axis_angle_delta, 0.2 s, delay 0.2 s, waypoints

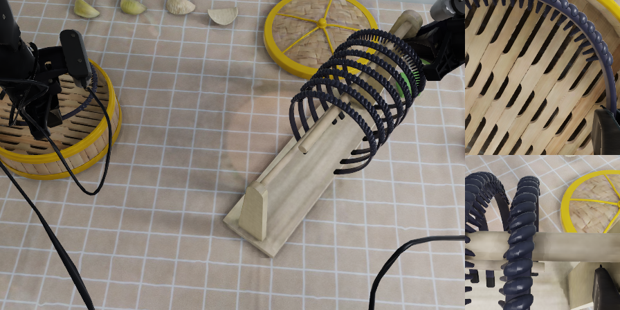R 544 -187 194, 42 67 -62, 86 -52 2, 11. L 418 321 100, 8 -7 -99, -90 -43 -4, 3. Camera 6 0 753, 50 6 -86, 12 -99 0

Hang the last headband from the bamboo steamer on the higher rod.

right position: 0.0 0.0 0.0; rotation: -0.10 -0.99 0.11 0.1; gripper: 0.6
left position: 0.0 0.1 0.9; rotation: 0.36 -0.81 0.46 0.9; gripper: 0.0
